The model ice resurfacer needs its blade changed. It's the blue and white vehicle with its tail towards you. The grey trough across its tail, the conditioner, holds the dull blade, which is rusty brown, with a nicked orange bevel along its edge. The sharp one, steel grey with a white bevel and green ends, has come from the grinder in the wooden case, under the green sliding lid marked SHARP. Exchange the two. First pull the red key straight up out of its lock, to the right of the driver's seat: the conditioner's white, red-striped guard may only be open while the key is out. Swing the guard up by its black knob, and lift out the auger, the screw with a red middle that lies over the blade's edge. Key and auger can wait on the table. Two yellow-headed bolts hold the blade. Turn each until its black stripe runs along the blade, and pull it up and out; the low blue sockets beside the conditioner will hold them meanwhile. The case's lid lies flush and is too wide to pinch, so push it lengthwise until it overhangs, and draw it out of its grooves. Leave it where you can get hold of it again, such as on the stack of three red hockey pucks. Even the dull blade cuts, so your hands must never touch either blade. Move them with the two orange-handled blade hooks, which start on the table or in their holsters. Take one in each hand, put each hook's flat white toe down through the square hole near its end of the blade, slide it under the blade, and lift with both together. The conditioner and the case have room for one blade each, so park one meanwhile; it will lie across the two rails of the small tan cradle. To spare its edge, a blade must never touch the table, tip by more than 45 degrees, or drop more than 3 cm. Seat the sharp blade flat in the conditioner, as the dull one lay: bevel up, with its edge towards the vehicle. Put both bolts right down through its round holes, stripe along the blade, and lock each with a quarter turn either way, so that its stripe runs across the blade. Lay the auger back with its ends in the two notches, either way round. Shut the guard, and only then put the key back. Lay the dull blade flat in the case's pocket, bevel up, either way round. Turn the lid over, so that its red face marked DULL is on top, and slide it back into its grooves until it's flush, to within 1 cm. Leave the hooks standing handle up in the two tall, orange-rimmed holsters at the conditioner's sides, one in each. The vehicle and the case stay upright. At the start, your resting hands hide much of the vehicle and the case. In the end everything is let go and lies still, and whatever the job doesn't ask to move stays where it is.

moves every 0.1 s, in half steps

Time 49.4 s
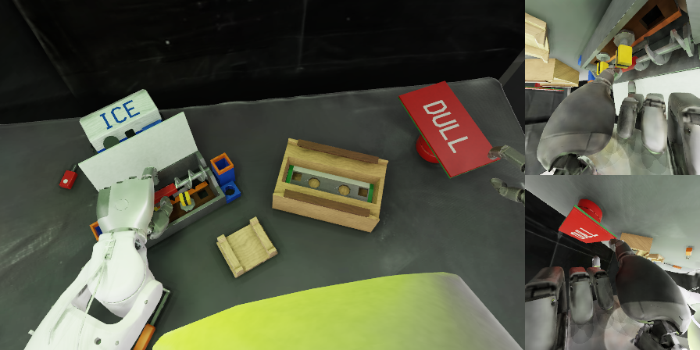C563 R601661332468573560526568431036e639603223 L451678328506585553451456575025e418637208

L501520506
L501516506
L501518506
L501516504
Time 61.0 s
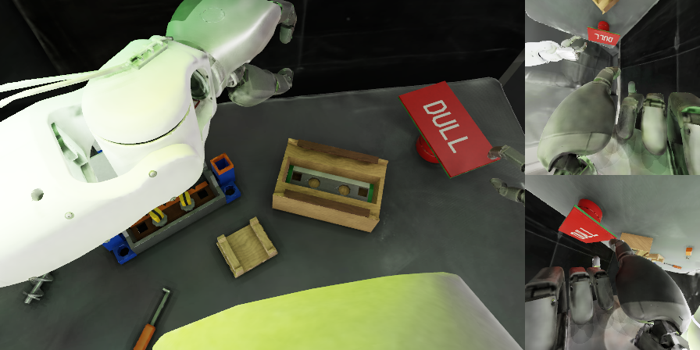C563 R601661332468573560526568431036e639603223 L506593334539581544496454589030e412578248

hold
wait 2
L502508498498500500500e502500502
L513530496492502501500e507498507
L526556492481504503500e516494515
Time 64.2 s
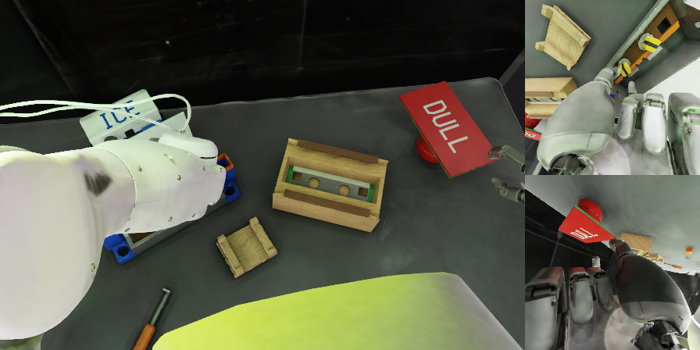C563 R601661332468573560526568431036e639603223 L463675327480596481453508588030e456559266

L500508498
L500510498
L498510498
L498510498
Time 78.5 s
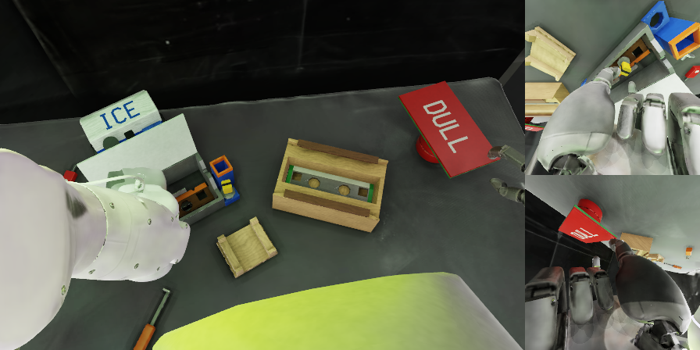C563 R601661332468573560526568431037e639603223 L449674317480598498447490584030e456552263

hold
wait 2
L500506502
L500510502
L498510500
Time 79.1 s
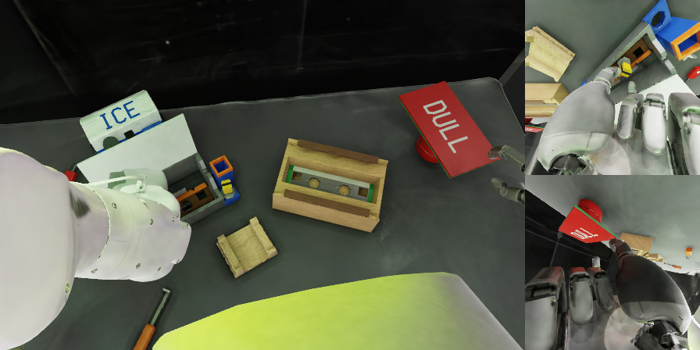C563 R601661332468573560526568431037e639603223 L449676317480598498447490584030e456554264

L498510500
L498510500
L498508500
L500506502
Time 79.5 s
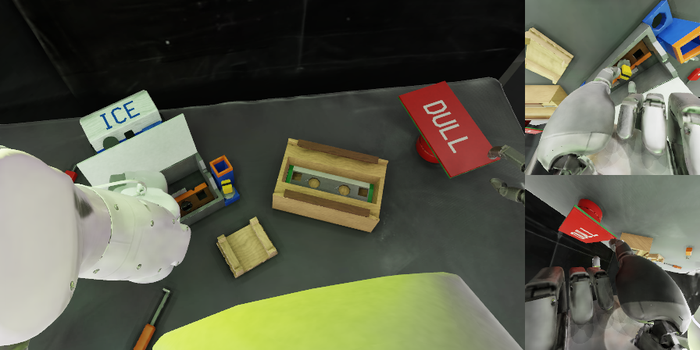C563 R601661332468573560526568431037e639603223 L449677317480598498447490584030e456555265

L500506502
L500506500
L500506500
L498506500
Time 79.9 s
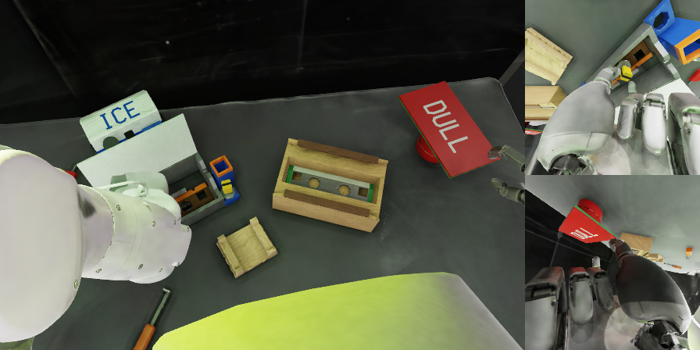C563 R601661332468573560526568431037e639603223 L449679317480598498447491584030e456556265

L498506500
L500506502
L500506502
L498506500
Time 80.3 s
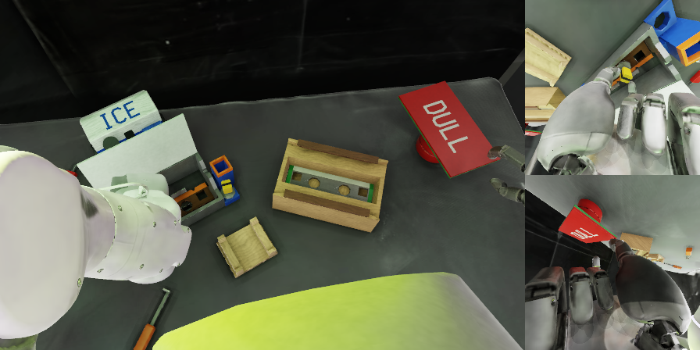C563 R601661332468573560526568431037e639603223 L449680317480598498447490584030e456557266

L498506500
L500506500
L500504500
hold
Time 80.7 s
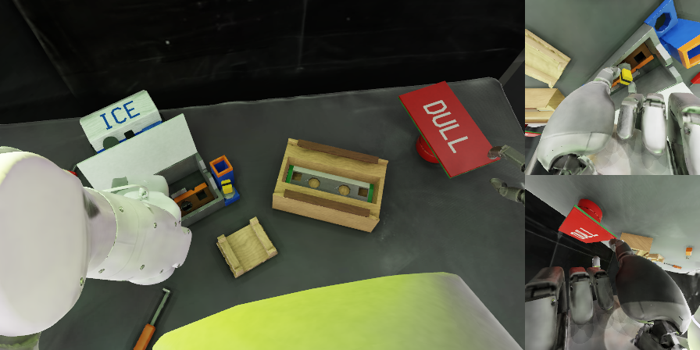C563 R601661332468573560526568431037e639603223 L449681317480598498447491584030e456558266

L500502500500500500468
L500502500500500500468
L500500500500500500487
L500500500500500500487
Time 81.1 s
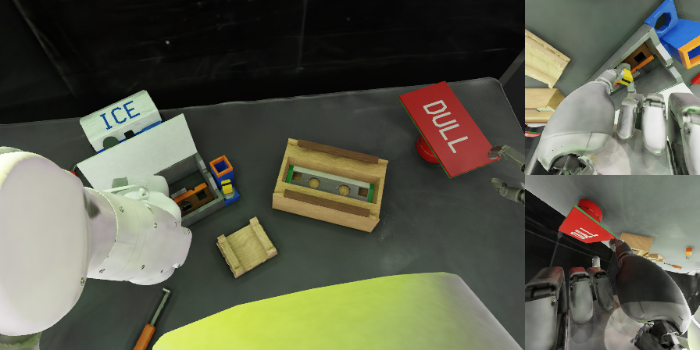C563 R601661332468573560526568431037e639603223 L449681317480598498447491584016e456558266

L500500500500500500487
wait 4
L500500500498516500490
L500498500496530499490
L498498500498534500490
L498500500500534500490
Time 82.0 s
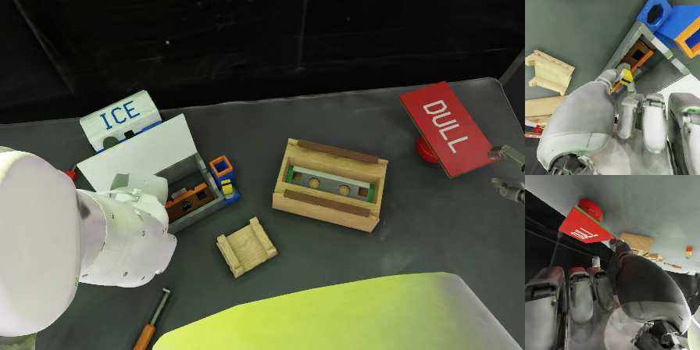C563 R601661332468573560526568431037e639603223 L449681317480598501467492594016e455557266

L500500500500534500490
L500500500500534500490e470500495
L500500500500534500490e463500494
L498500500498532500490
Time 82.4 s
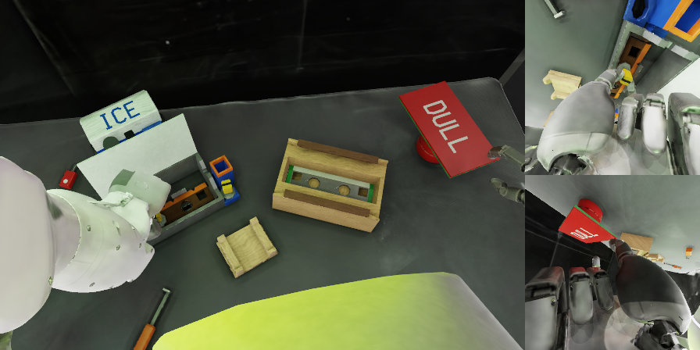C563 R601661332468573560526568431037e639603223 L449681317481598506493492599016e450558265

L498500500500534500490
L500500500500534500490
L500500500500534500490e466504494
L500500500500534500490e459506491
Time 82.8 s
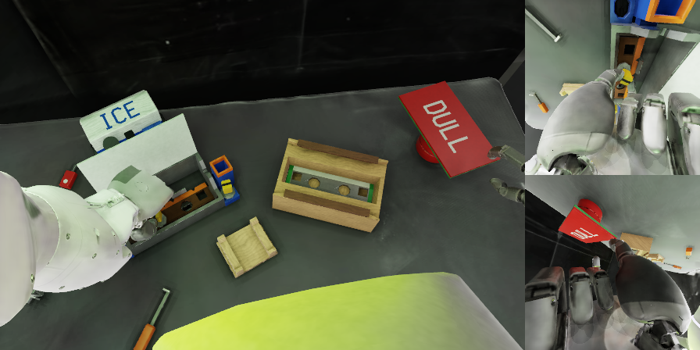C563 R601661332468573560526568431037e639603223 L449681318483598511520492598016e447558264

L496500499500532498490
L498500500500534498490
L498500500500534500490
L500500500500534500490
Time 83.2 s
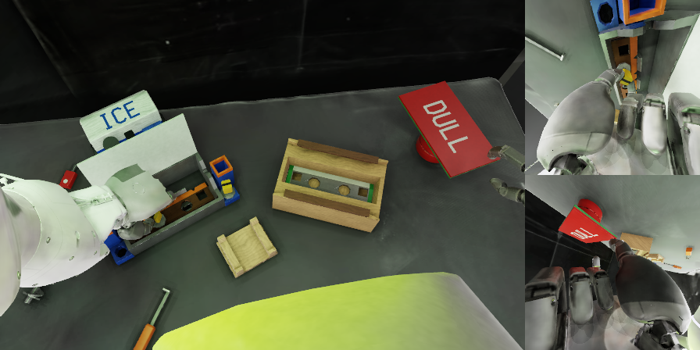C563 R601661332468573560526568431037e639603223 L449681318487598515544492589016e443560264

L500500500500532500490e467510492
L500500500500532500490e461512489
L498500500500534500490
L500500500500534500490
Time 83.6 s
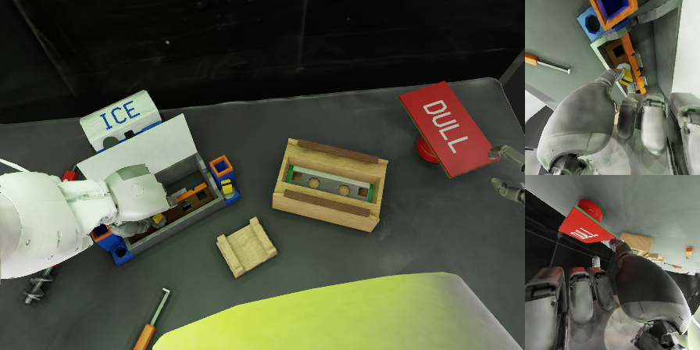C563 R601661332468573560526568431037e639603223 L449681318491598518566492575016e438563263

L498500502500534500490
L498500502500534500490e465520490
L500500500500534500490e458520487
L498500500500532500490
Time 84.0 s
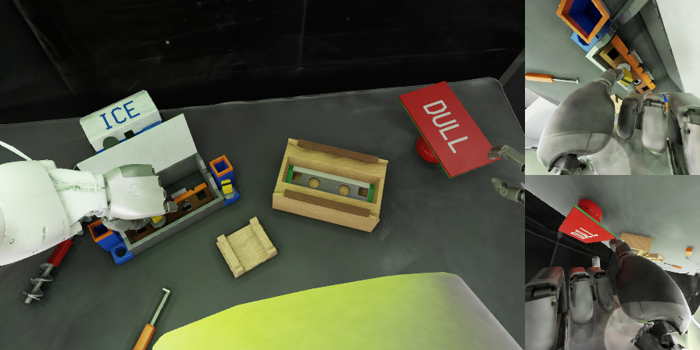C563 R601661332468573560526568431037e639603223 L449681318495598520582493557016e434566262

L500502500500518500490
Le490506496
Le490502496
hold
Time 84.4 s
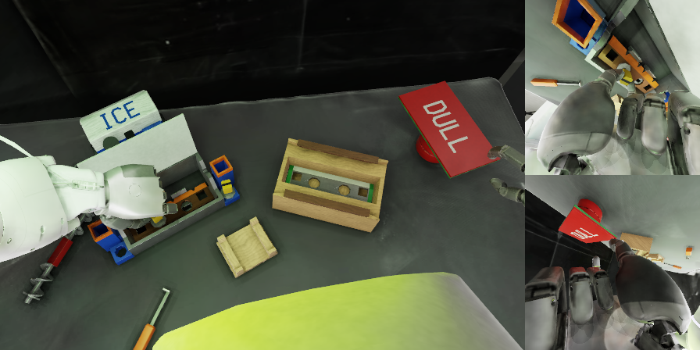C563 R601661332468573560526568431037e639603223 L449681318497598520586493550016e432567262

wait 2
L498500498
L498500498498500500490
L500494500e474504487
L500492500e468502483
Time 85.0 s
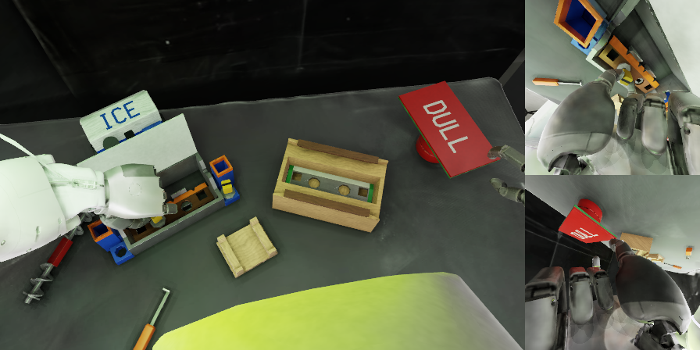C563 R601661332468573560526568431037e639603223 L449681318496598519586493550016e430567260

L498486498
L502478500
L503464505
L500460500e479478478
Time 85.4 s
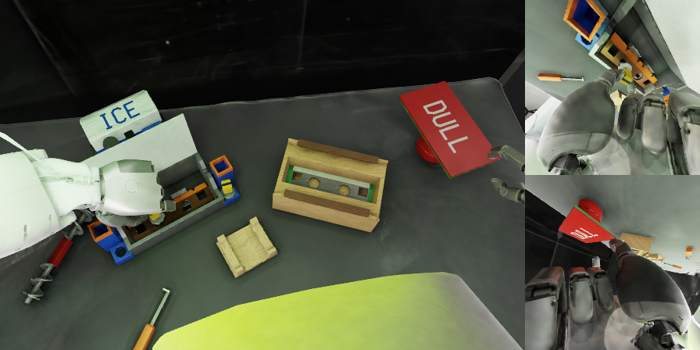C563 R601661332468573560526568431037e639603223 L449675317497598519586493550015e427564258

L498454502e476476476
L498452502
L493462495508506491490
L484474485513514484490
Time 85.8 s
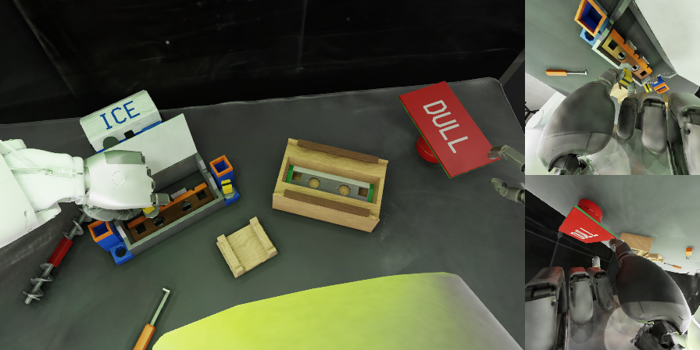C563 R601661332468573560526568431037e639603223 L448667316502597523588487547015e422560252

L479480480515514484490
L481478481515514484490e445518454
L481478481515514482490e440526449
L479480480515514482490
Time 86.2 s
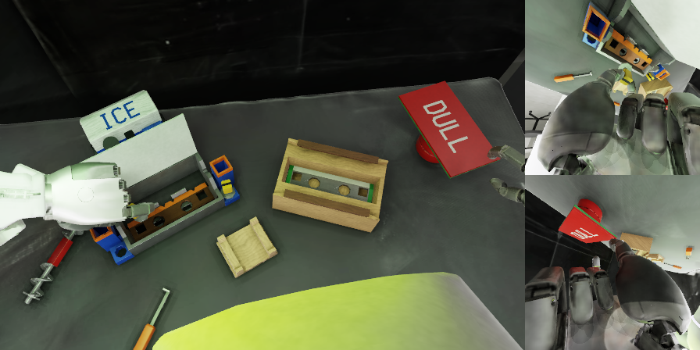C563 R601661332468573560526568431037e639603223 L445662313515594531590473536015e413563245

L490488488508508491490
L496496497e489508490
Le493506493
hold
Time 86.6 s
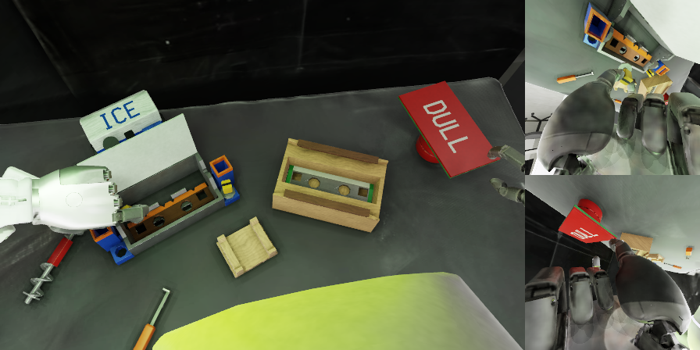C563 R601661332468573560526568431037e639603223 L443661311520592534590469531015e410564242

hold
hold
L491510494498500502490e498506500
L470530485495500507490e492514497
L465532482492500509490e492516497
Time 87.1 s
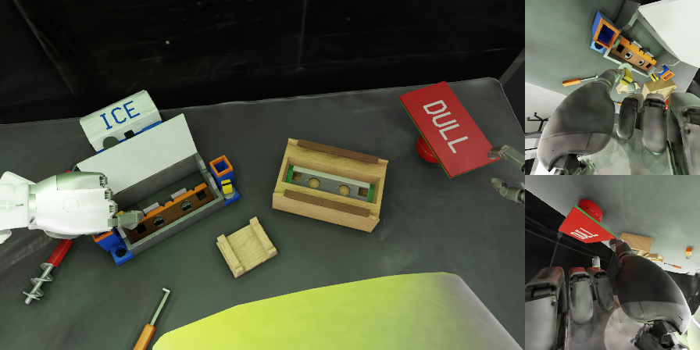C563 R601661332468573560526568431037e639603223 L439665309517593531591473532015e409566241

L483516491e496508497
hold
hold
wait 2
L486522487495500503490e499508504
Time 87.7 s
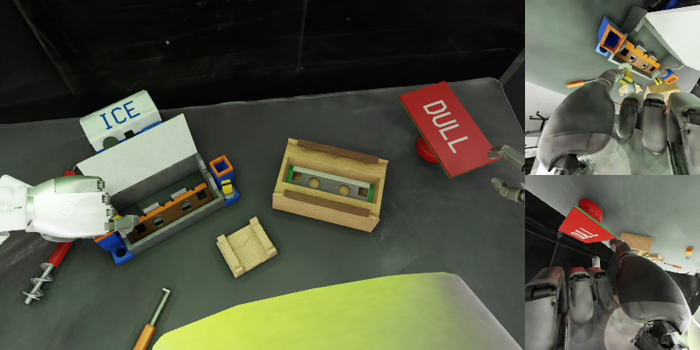C563 R601661332468573560526568431037e639603223 L438667308515594530591475533015e409567241

L461562465484502511490e504526513
L458570458482502513490e505528517
L481536479491500507490e503514509
L499506496
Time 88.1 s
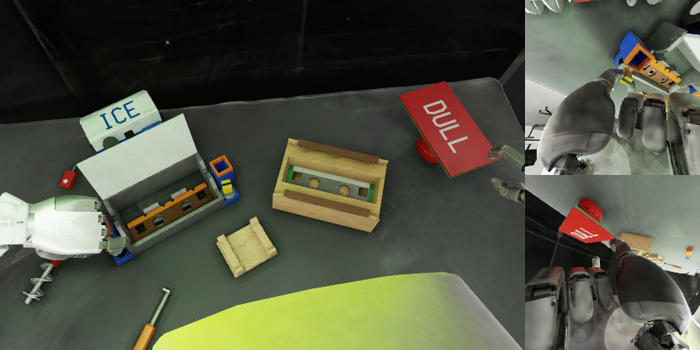C563 R601661332468573560526568431037e639603223 L432677302510597521593484534015e409571243

hold
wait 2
L498502500500502498490
L498504500
L500512500
